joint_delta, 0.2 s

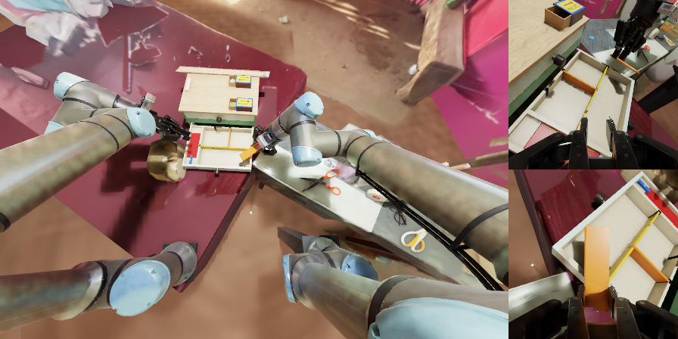R joints 92 -80 122 -136 -63 54, 467 -31 90, 4 46 -89, 77 55 32, 31. L joints 91 -77 113 -120 -135 -110, 494 258 155, -6 -71 -71, -90 -27 34, 26. Camera 180 -2 680, 30 -3 -95, -3 -100 2

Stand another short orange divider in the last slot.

R546525496434575349469 L456455571429498159501
